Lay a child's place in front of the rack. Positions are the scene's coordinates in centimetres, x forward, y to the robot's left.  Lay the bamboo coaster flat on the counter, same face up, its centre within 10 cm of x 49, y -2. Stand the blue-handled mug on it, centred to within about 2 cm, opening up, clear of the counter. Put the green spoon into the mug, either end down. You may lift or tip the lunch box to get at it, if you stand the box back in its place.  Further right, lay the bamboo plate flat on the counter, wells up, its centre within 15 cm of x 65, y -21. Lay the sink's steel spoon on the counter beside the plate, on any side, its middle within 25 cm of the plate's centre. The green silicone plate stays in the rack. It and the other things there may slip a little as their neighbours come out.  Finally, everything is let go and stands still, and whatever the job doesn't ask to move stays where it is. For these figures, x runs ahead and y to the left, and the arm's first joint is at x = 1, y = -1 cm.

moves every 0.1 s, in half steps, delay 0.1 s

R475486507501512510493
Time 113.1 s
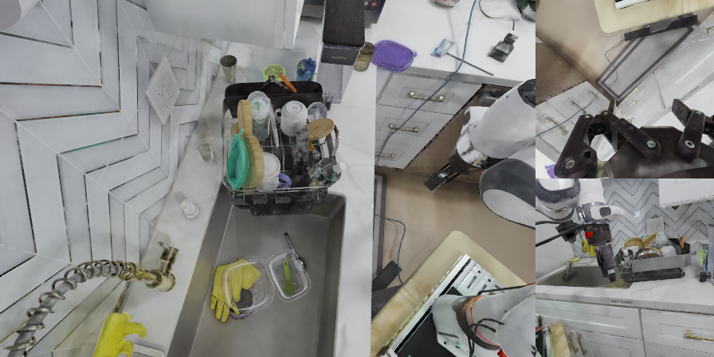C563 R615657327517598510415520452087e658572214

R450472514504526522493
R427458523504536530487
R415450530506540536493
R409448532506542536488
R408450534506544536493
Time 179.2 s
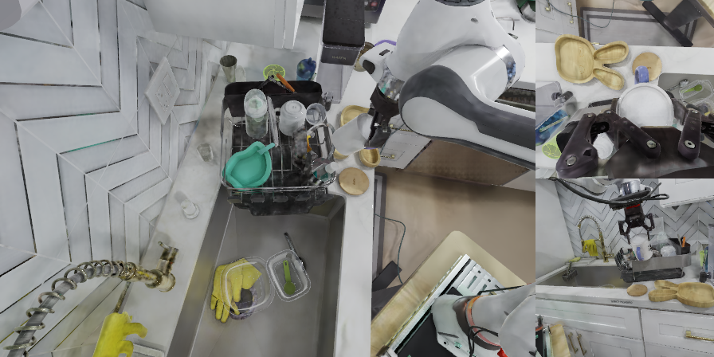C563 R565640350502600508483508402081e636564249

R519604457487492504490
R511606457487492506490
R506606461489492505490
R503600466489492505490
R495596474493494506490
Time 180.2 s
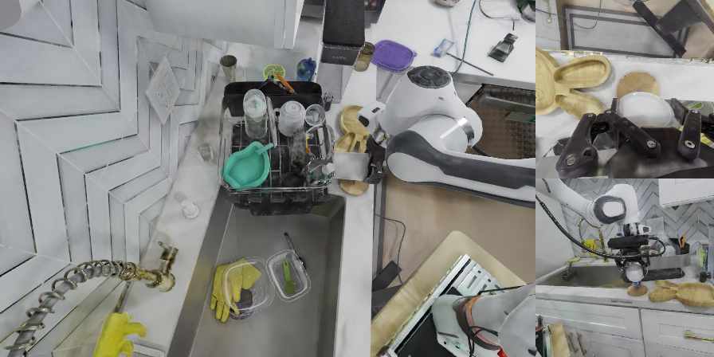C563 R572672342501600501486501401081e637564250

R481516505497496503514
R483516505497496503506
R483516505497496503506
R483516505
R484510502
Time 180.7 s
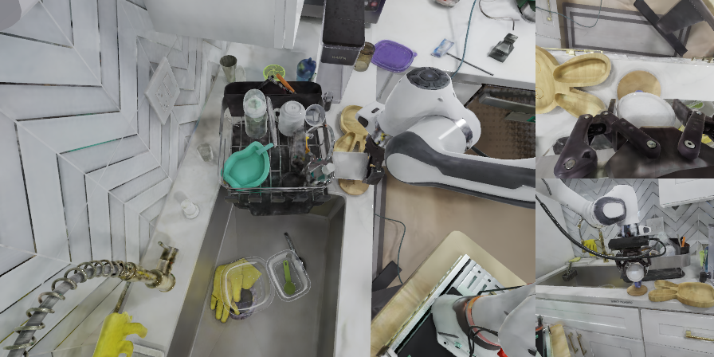C563 R571673342501600501486501401087e636564250

R488504503
R491496505
R495492505
R497492505
R501494504
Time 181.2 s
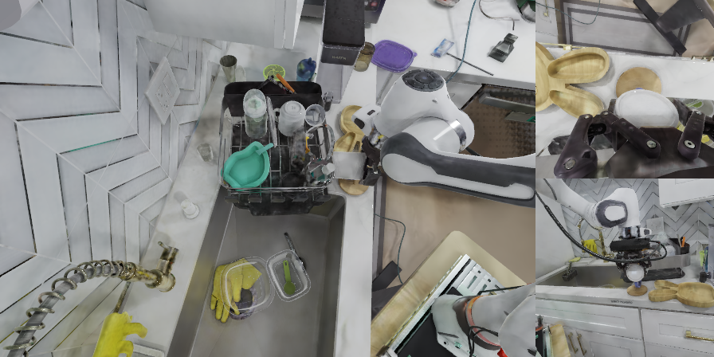C563 R570675342500600500488500401087e635565252

hold
R502464499
R499430498498500501500
R507420496499500511500
R518422491502500520500
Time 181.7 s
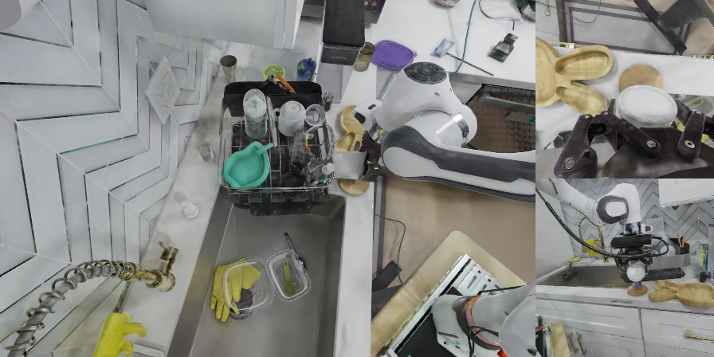C563 R569670344498600500487500401087e636565251

R537442483503500534500
R552460477506500542500
R559480473507500548500
R560492471510502551500
R557500467513502553500
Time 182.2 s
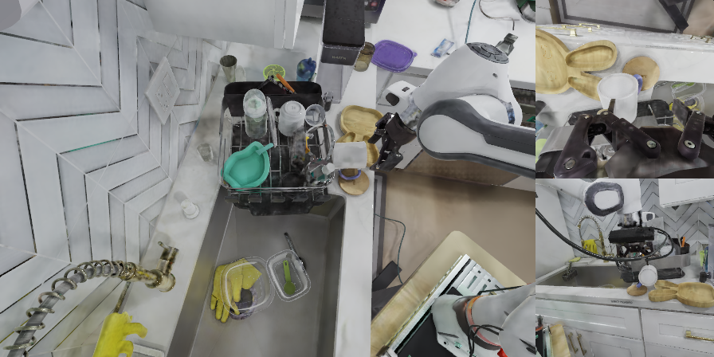C563 R573660346474597501488498401087e644564243

R555502466513502553500
R550504465513502553500
R547504466513500553500
R543508467513500553500
R539510468511500553500
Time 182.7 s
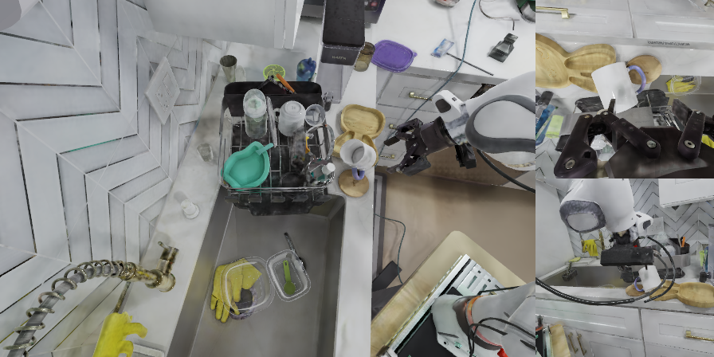C563 R582660344443582506487498401087e656566236

R535514469511500553484
R532516472511502553484
R528518473510502551475
R523520473510500551484
R519518470510498549477
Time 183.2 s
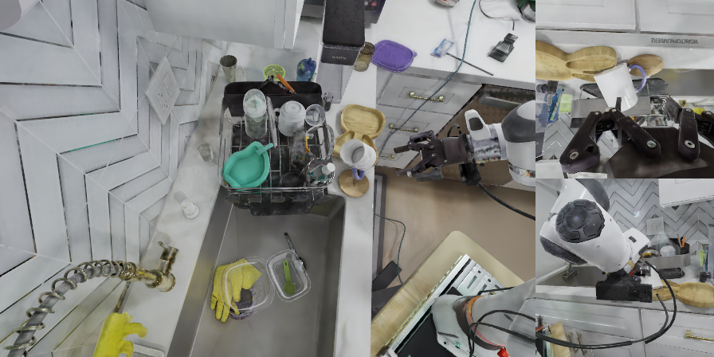C563 R590664344419558511486499401068e668569236

R512514470509496545482
R509512473507496540491
R502506477503496526500
R499508482502496522488
R497510482502496520488e490494530
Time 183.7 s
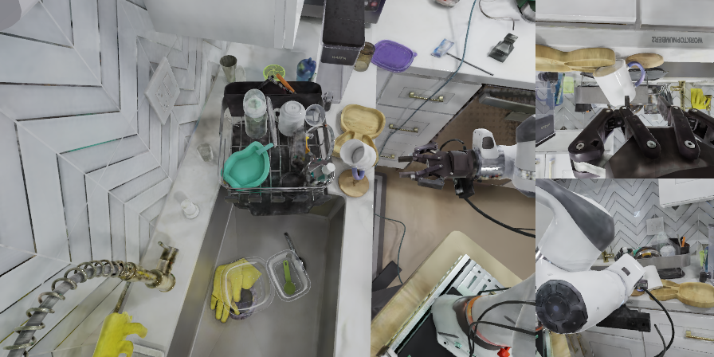C563 R594667342408536514485500401046e674571240

R500512484502496522490e484492540
R504516484502496522500
R505516488502496520500
R502510491502496514500
R498504494502496508500
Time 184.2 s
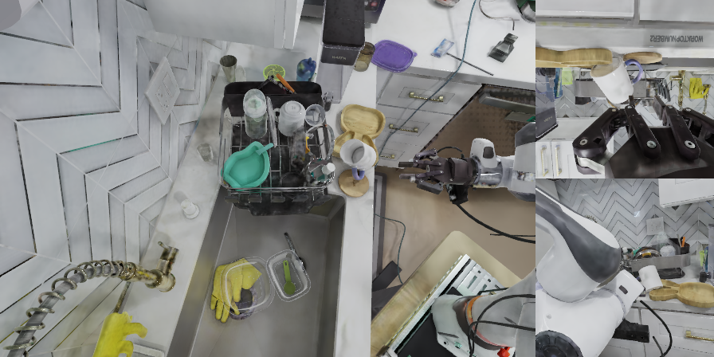C563 R595669340404523515485500401035e673570246

R494500493501496504500
R493496491
R493496491
R493494491
R495496491
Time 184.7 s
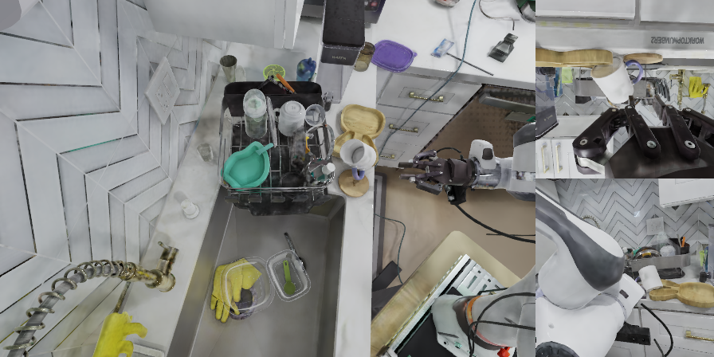C563 R595669340403521514486501401035e671570248

R496498495
R499500496
hold
hold
hold
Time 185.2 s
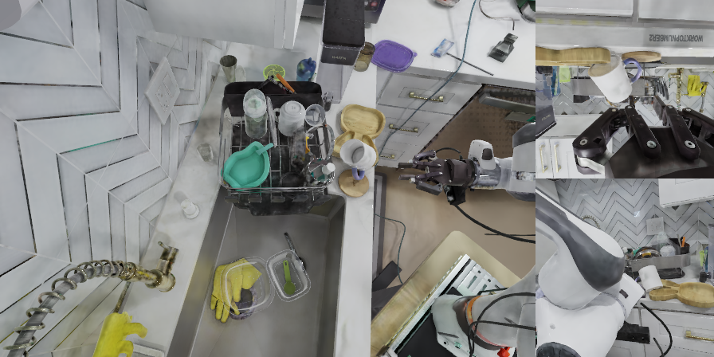C563 R595669340403521513487500401035e671569248

R492486502500502484500
R485470506501504468500
R480456510502506456500
R482442509503508451500
R486438510505512451500
R492438508507514450500
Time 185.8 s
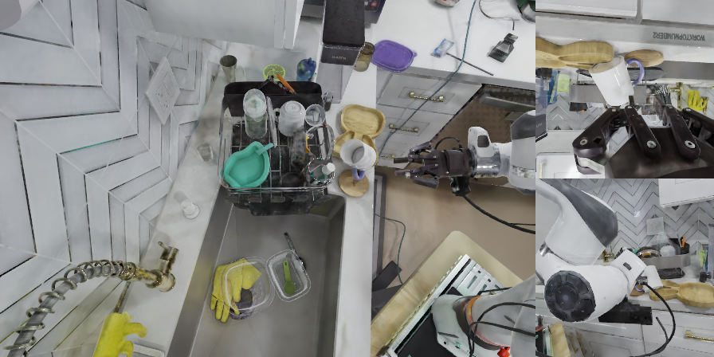C563 R590665342409541512488503401035e670569240

R493444510507516450500
R491450513506516448500
R490456517506516448495
R488458524508516448495
R484460532508516446494
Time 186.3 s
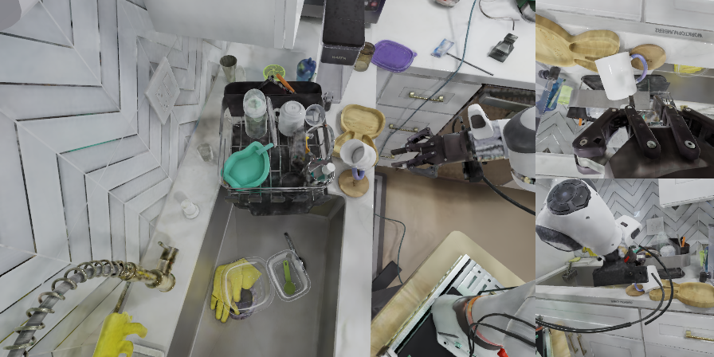C563 R585657343427567516487510401033e666569228

R481464536510516445500
R479468543510516445500
R474474549510516445500
R471478552508516446500
R467480551506516446500
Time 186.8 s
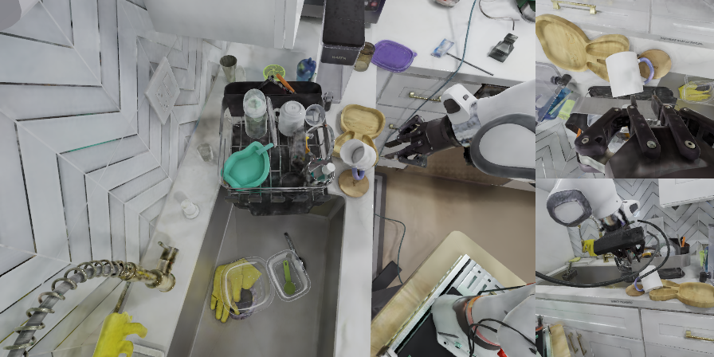C563 R580651346455586522487519403029e654567225

R465484552506514446500
R465484552506514448500
R463488552506514448500
R463490552507514450500
R463496552507514452500
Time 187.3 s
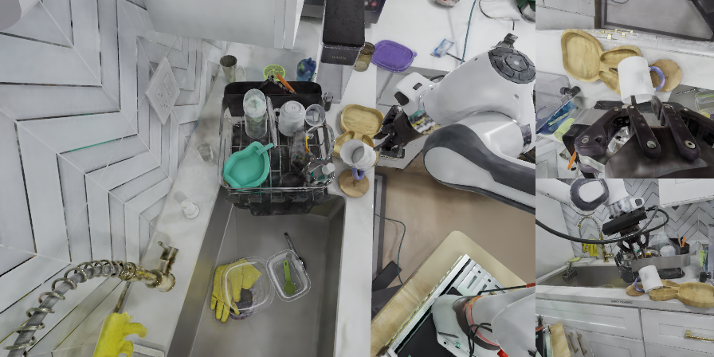C563 R574651352488596527490525404029e641565233

R461500553506512455500
R463508552507512459500
R464510550507510465500
R467510545506510471500
R472506539506508477500
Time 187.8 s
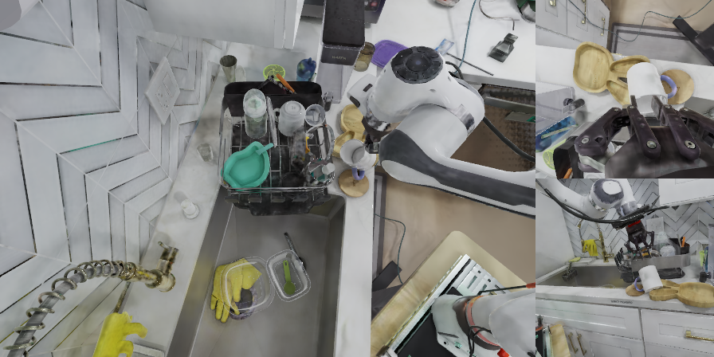C563 R569654357518594528495530405029e632565247

R474502534507508481500
R475498530508508485500
R476496525508506485500
R475496524509506487500
R475498522509506487500
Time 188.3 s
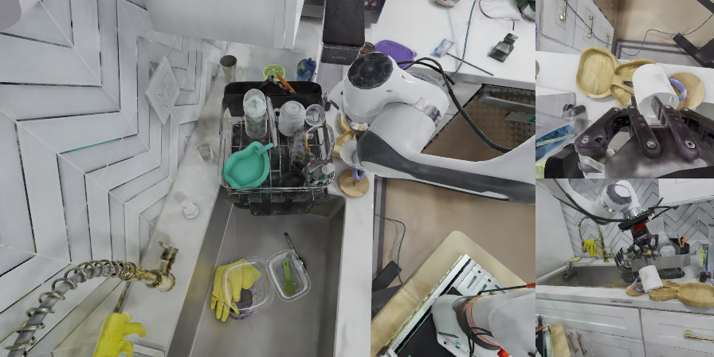C563 R568657361531591528497531405029e627566258

R474496518507504490500
R475492513507504494500
R478488510508504498500
R481484507509504502500
R483484505509502502500
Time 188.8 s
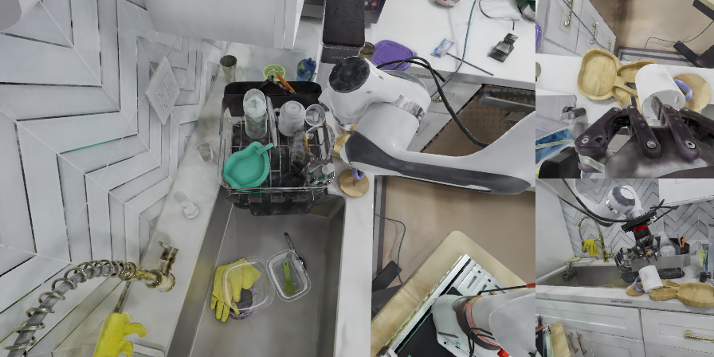C563 R566659363537589528497531405029e625568264

R485482504509502502500
R486486502507502502500
R492492500
R498496501
hold
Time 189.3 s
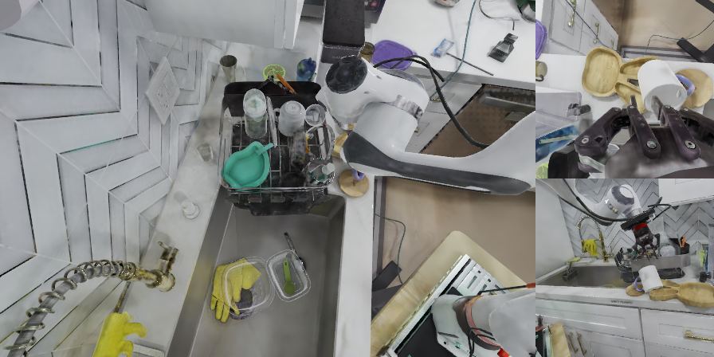C563 R564657364536588531496534406029e625568264

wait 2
R504518499502500499500
R506536498504502501500
R508548500
R506558500504502501500
R505556505
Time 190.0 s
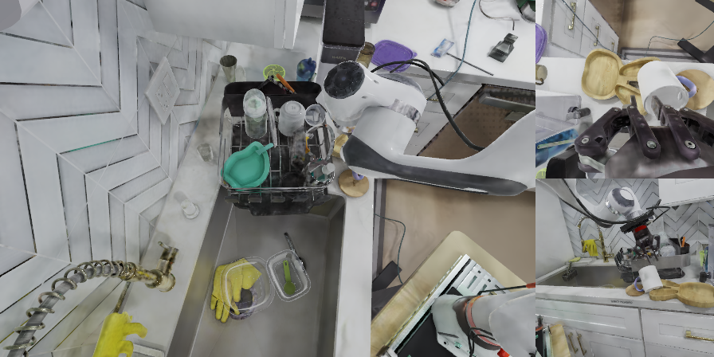C563 R565660364538587531494536407029e625568265

R507550509
R508546512504496505500
R510542514502496506500
R507532510
R504524505
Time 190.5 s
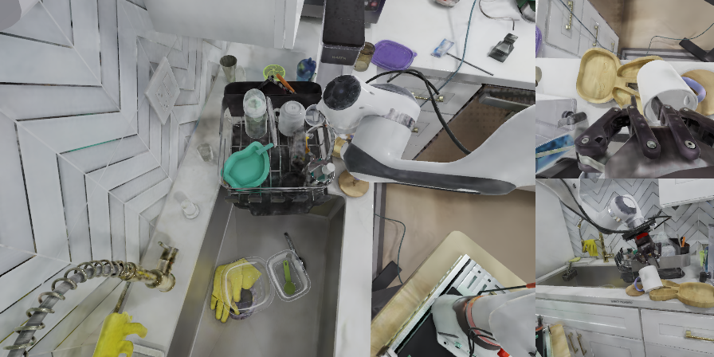C563 R567667365539587531494536407029e625569267

R499516502
R498512501
R498512501503498503470
R498512501503498503470
R500510500503498503473
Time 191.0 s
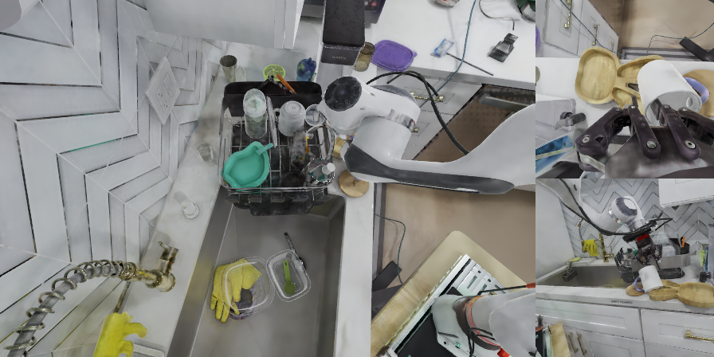C563 R567668366538587532494536407022e625569267

R500506500501498502482
R502500499501498502492
R501500498500500500492
R501500498500500500492
hold
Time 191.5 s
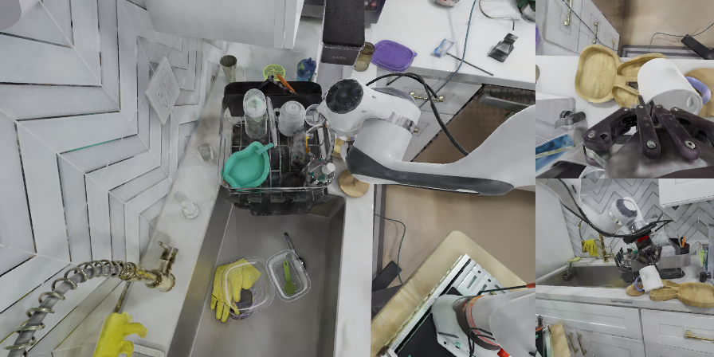C563 R567669366537587533494537407008e625569267

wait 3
R501482498499500502492
R501464498496500507492
R501452496495500512492
R501438498495498512492
R500438494494496516492
R501444489493496519492
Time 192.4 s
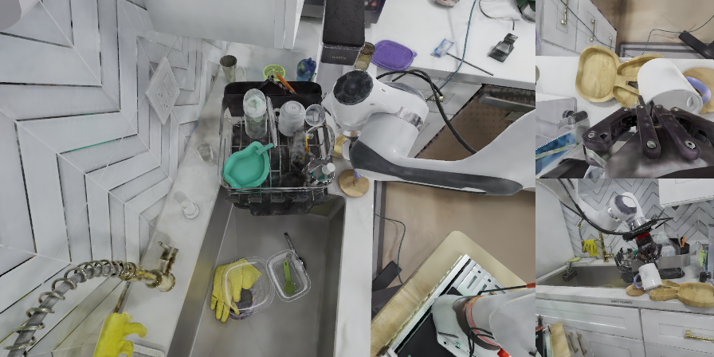C563 R567666366533589531491535407008e626568264

R501458483490496524492
R507466479487494529492
R509476473485494535492
R510482468486494539492
R511486466486494539492
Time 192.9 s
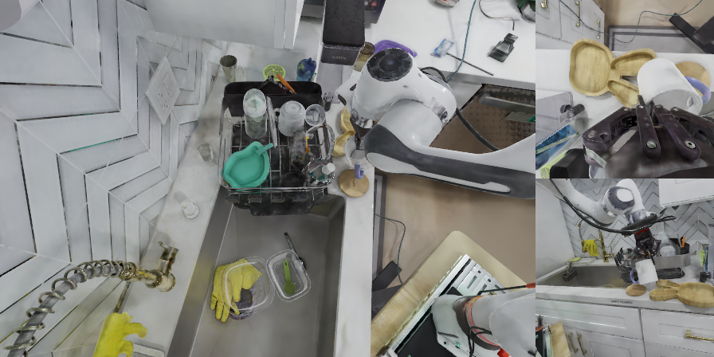C563 R567661362516596524487526404008e629566257

R511490464486494539492
R508492462488494539492
R504492463489494541492
R500492465490494538492
R497490466491492534492
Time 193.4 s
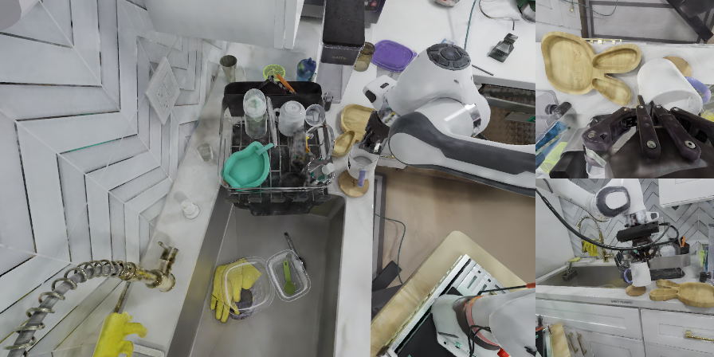C563 R570663357491599514482512402008e634564248

R494488471492492529492
R490486474493492527492
R487486477495494526492
R485486477495494526492
R486486481496494522492
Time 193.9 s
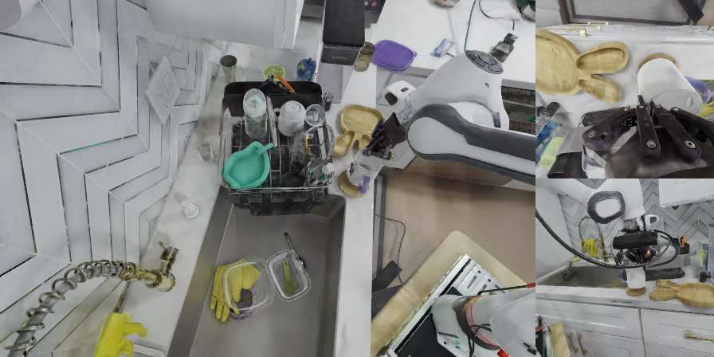C563 R572664352474596508481503402008e637564244

R486484487498494515492
R483480492501494510492
R480478495502494508492
R479478498502494506492
R479478500502494506492
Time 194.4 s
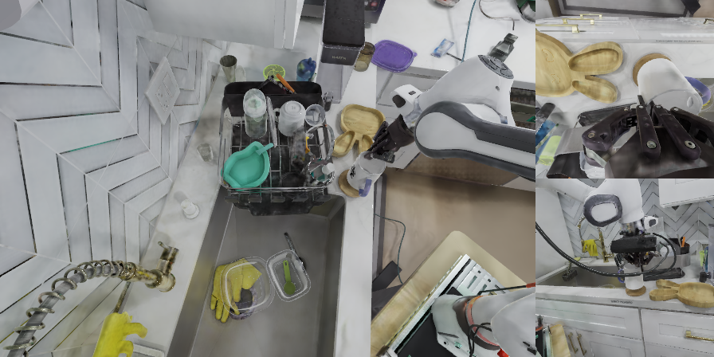C563 R572665350469595506481500402008e639564243

R481480499502494506492
R484482500502494506492
R488486501
R492490502
R495494504
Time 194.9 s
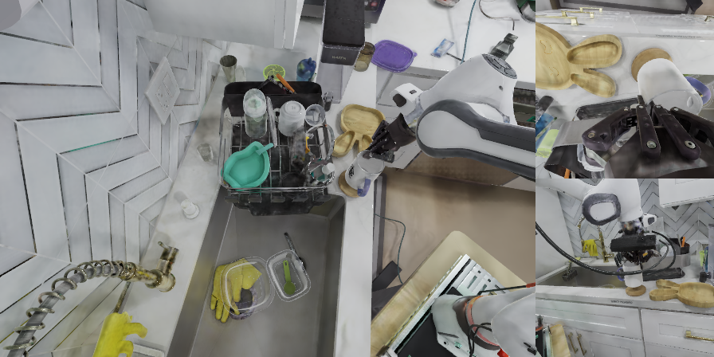C563 R570663349466594506484501401008e639564242

R497498503
hold
hold
hold
hold
hold
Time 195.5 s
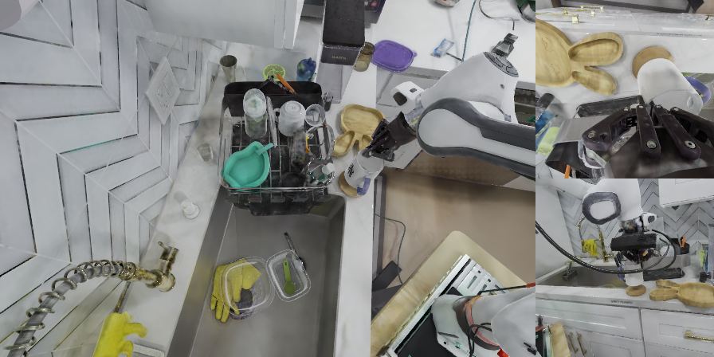C563 R570662350466594506484501401008e639564242

hold
hold
hold
hold
hold
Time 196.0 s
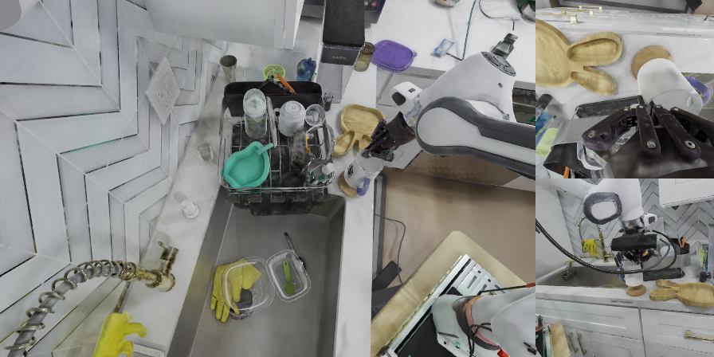C563 R570662350466594505484500401008e639564242

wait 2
R499512498501500496492
R495526497502500493492
R493538498504500491492
R493546498507500488492
R496542501507502490492
R499538502508504492492
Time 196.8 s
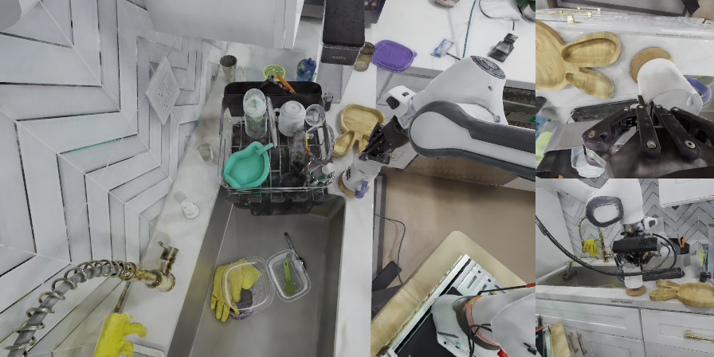C563 R568666349468595504486499401008e638564244

R503534503507504494492
R505530503507504496492
R505524503509504495492
R504518501509504495492
R504512499507502496492
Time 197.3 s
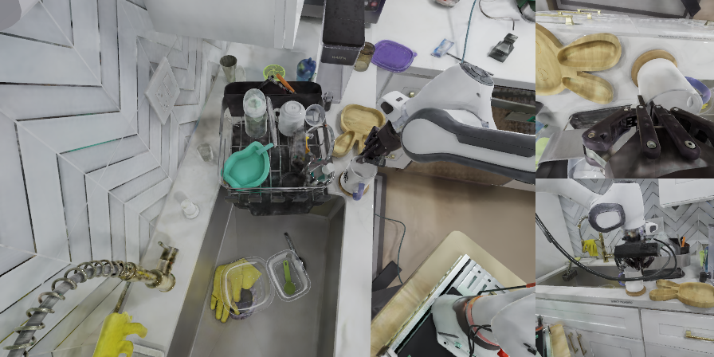C563 R568670349469595504486499401008e636564247

R504510499507502496492
R504508499507502496520
R504508499507502496520
R503508497507502496520
R505508495505502496511
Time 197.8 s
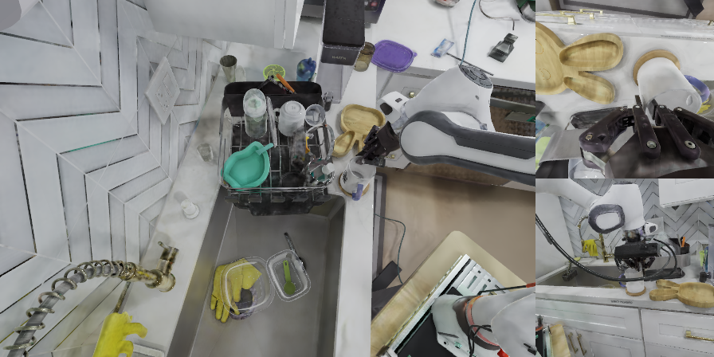C563 R568671350470595506486501401021e636564247

R506506492
R507502494
R505498496
R503496497
hold
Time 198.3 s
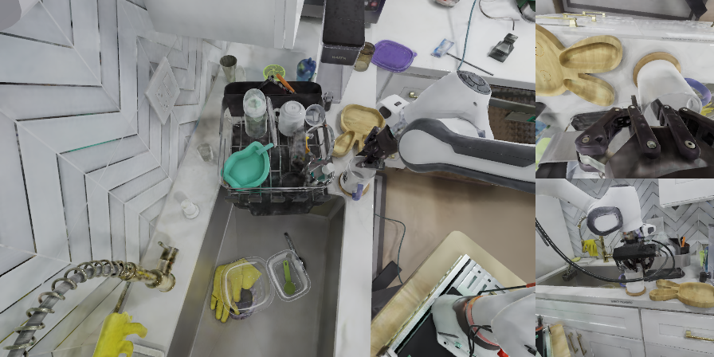C563 R568672349471595508485503401028e637564246

hold
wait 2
R501480502
R501458502
R501436502
R500422500
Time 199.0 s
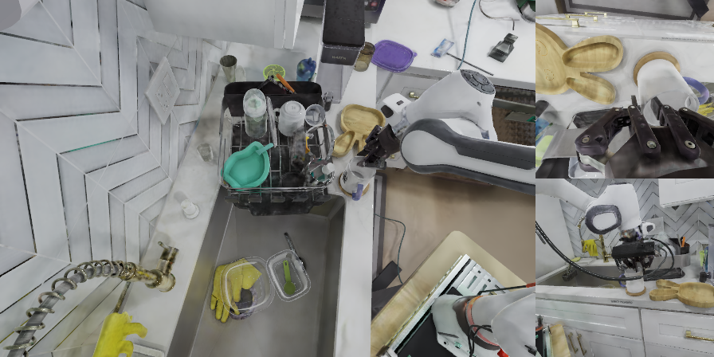C563 R569669349471595509484505401028e637564244

R499416498
R502416499
R502440499494500500500
R502464501494500500500
R502484501494498500500
